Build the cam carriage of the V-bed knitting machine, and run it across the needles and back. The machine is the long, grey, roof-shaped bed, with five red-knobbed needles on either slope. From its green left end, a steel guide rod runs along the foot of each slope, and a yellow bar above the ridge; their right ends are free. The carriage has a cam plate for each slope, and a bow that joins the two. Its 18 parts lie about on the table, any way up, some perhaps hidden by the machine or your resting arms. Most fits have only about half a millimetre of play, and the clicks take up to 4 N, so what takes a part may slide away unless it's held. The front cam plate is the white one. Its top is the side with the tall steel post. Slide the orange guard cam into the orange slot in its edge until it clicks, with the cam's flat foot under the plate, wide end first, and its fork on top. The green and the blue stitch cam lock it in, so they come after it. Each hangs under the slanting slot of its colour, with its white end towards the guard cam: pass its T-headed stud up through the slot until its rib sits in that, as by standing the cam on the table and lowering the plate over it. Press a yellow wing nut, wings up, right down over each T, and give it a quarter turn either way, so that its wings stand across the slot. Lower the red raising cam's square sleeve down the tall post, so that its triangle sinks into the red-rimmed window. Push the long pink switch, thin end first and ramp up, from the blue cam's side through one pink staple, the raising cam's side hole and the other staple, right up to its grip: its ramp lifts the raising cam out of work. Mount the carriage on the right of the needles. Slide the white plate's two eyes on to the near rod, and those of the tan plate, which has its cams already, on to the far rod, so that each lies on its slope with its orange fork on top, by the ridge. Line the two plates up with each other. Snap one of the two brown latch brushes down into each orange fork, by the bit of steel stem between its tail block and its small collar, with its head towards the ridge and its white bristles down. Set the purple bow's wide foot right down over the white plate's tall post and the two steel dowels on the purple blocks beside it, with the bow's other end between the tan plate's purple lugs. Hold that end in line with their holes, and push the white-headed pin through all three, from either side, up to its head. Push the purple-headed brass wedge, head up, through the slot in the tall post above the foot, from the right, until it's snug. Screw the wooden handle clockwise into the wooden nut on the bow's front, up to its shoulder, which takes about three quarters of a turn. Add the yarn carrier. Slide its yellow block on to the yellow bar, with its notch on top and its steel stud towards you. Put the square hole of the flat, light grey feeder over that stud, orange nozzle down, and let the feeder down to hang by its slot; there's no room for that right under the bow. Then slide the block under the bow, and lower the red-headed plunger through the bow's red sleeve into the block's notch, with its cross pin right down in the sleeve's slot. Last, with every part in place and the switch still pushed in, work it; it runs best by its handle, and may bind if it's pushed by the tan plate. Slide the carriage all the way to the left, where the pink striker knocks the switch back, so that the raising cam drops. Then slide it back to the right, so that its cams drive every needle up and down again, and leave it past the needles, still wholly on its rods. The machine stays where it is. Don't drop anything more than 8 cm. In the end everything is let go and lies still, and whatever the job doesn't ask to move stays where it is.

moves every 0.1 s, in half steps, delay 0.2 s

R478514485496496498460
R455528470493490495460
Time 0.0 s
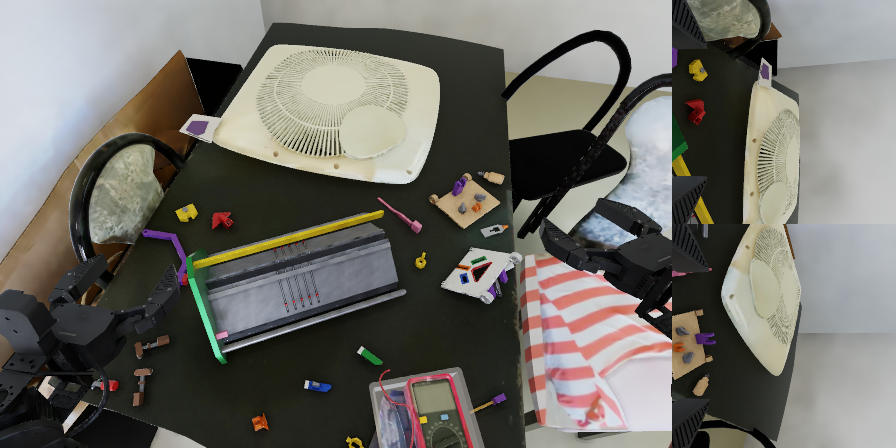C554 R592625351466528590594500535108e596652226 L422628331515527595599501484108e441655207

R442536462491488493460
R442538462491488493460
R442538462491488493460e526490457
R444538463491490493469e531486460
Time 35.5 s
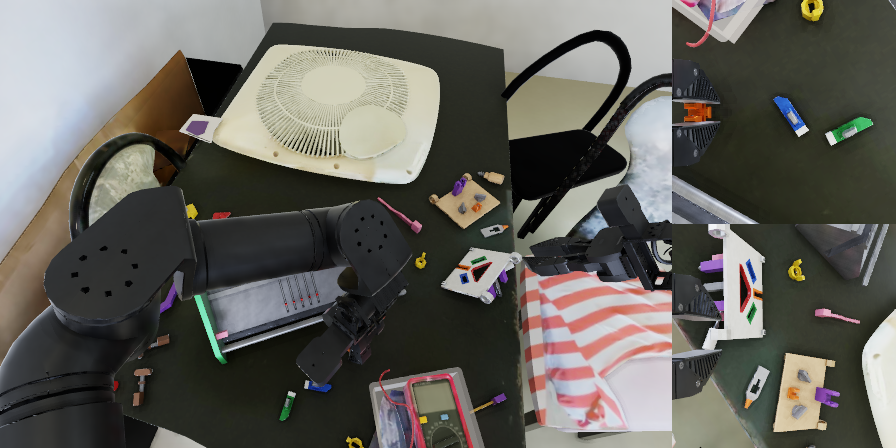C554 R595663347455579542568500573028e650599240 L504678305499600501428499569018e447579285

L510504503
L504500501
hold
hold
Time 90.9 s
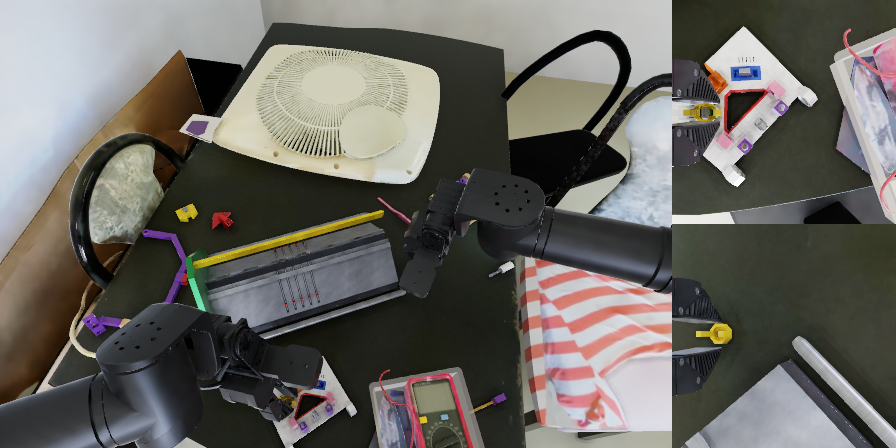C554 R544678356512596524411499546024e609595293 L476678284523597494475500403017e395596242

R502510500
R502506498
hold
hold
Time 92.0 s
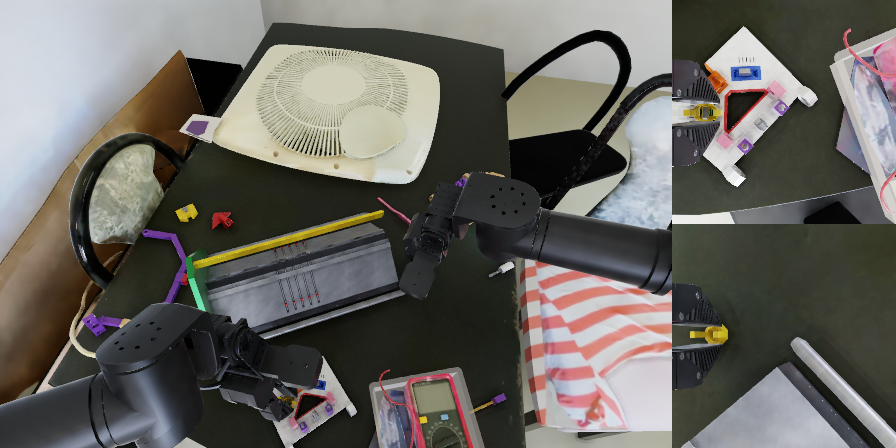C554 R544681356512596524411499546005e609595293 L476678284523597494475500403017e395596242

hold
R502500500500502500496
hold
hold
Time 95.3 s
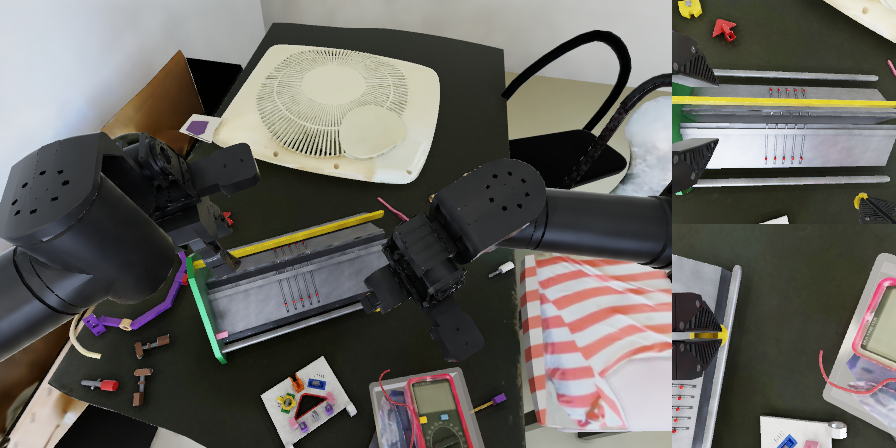C554 R513659319486597522416500446005e601584297 L453630336508596528535523409050e401581256

R464502465500474500495 L474518565506480503500
R466502465500474500495 L476522565506480501500
R466504465500472500495 L476526565508478501500
R468506468500474500495 L476530561508478503500
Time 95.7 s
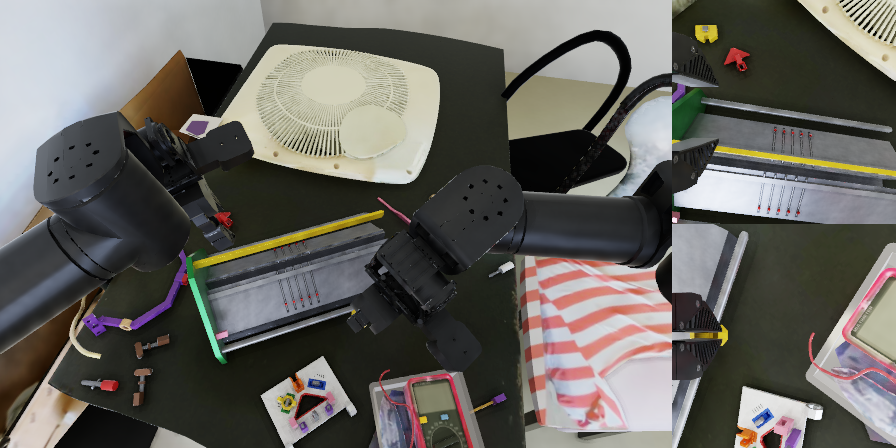C554 R505660311481597518430500429005e595585299 L446634351501594534549529418050e407584263

R468506468500474500495 L479536558506480503500
R470508468500474500495 L479542556506480503500
R470510468500472500495 L479546554508480501500
R472512470500472500495 L482550548508480501500
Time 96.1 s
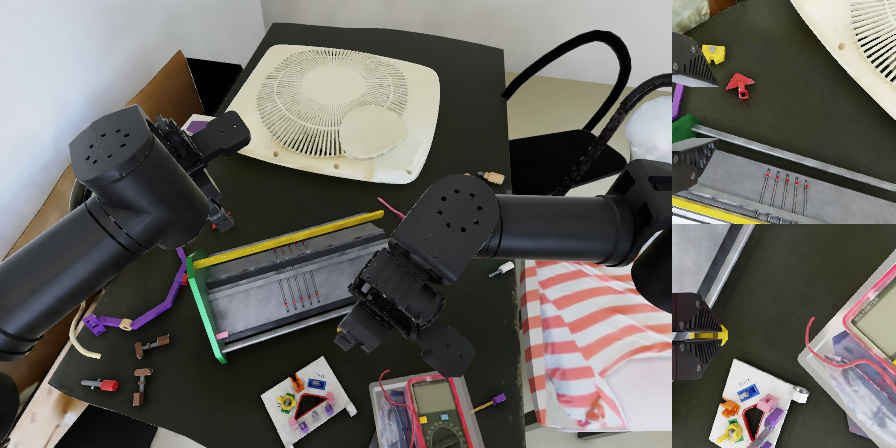C554 R499662305478597515444500417005e589586300 L441641363494592539560535428050e413589268

R472512470500474500495 L482556544506480501500
R473512470500474500495 L487560543506480501500
R473512472500474500495 L487564537506482501500
R475514475500474500495 L490568531504484501500
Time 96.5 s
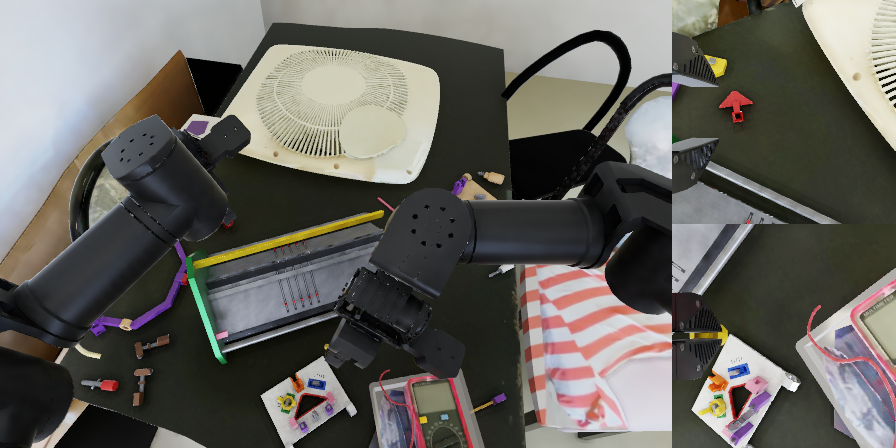C554 R495664300477597511459500409005e583587301 L437650372488589543568539438050e419596272

R477514477500476502495 L493564527502486500500
R486508484498484502495 L498540518502492500500
R488512486498490500495 L498532512
R487516488500492500495 L500532512
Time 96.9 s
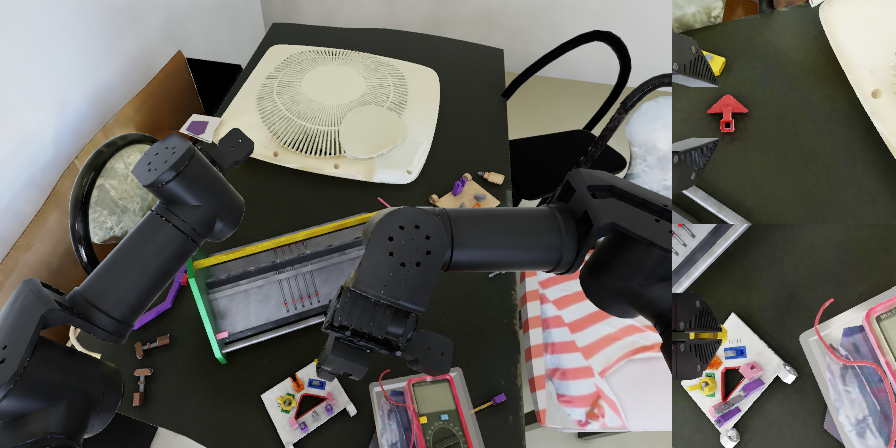C554 R491667296475597507473500404005e577589301 L435662377483589543573541445050e426604274

R488518484500492500495 L503536508
R490514487500492500495 L501528506
R489510489500494500495e490490501 L501520506
R491508491498496500495e492484503 L503516506
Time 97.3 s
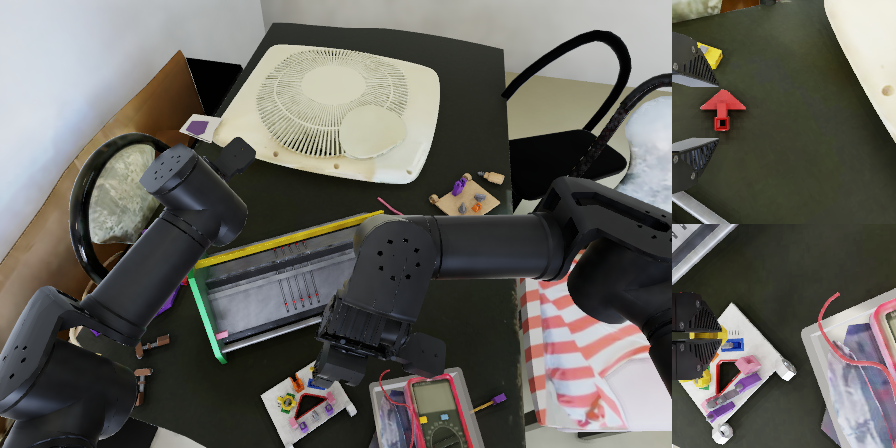C554 R489671294475597506478501402005e575591300 L434668378483588544573541446050e428607274

R494506497500496500495 L503514506502500500500
R494506497 L503514506
R495506495500496500495 L503514506
R495508493 L503512506
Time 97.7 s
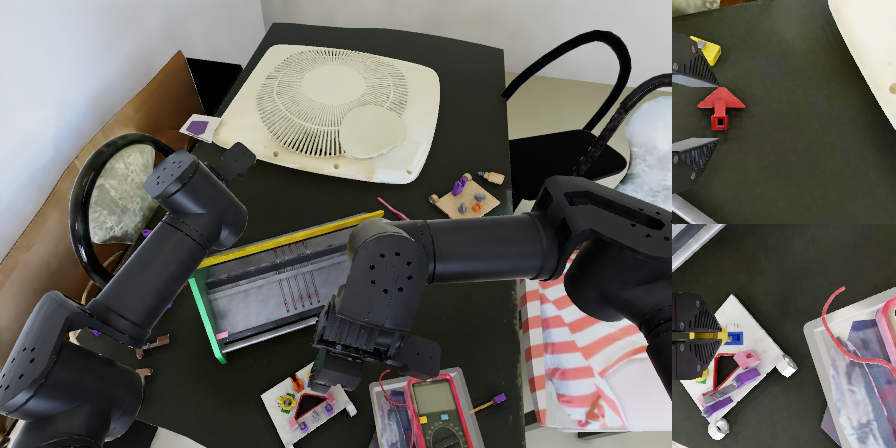C554 R488672293474597505481500402005e573590300 L434671379482588544573542446050e429608274

R497504496e496490501 L503506504
R499500496e498488502 L505502505
L505500505
L506498503
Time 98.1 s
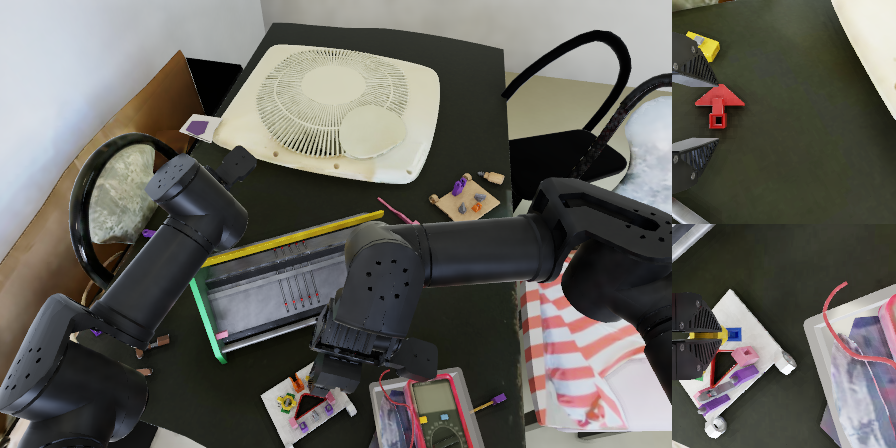C554 R488673292474597504482500402005e573590300 L434673380482588544574541446050e429609274

L506498503
L504498502
hold
hold
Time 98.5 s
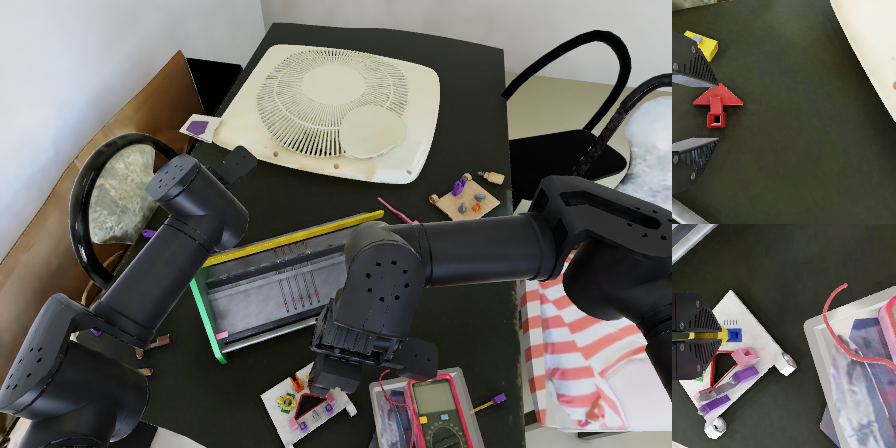C554 R488673292474597505482500402005e573590300 L434673380482588544573542446050e430609274

L504498502
L504498502
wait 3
R500502500
R500506500500498500495
R500510500
R502514498
R502516500
R502516500
R504516499e500496500
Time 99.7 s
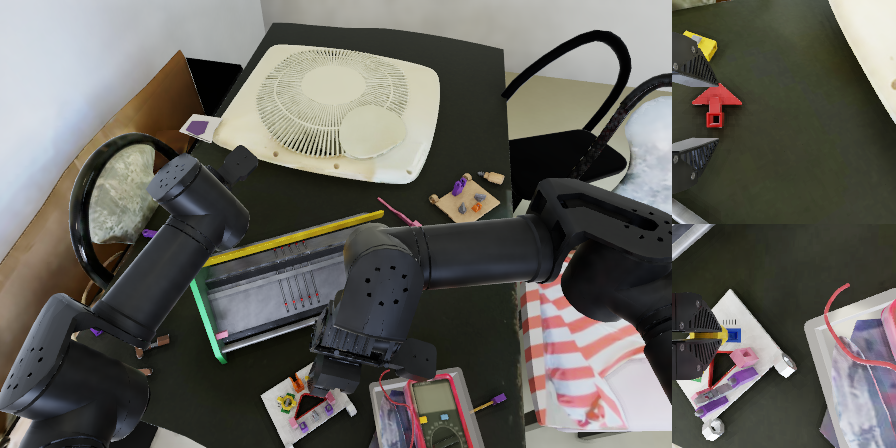C554 R487675292474596505483500401005e573590300 L434673380482588544573542446050e430609274

R504516499e500496500
R504510502
R502504502
hold
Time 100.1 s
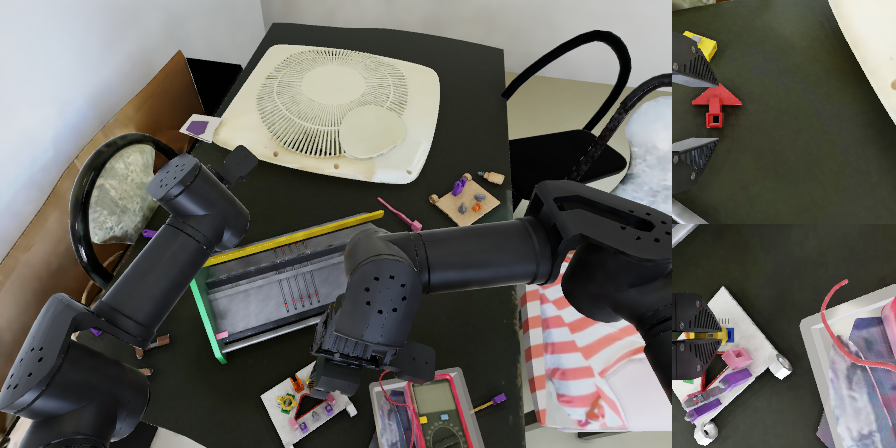C554 R488677292474597504483500401005e573590300 L434673380482588544573542446050e430609274

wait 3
R500502500500516500495
R500500500500534500495
R502502498500540500495
R504502499500538500495
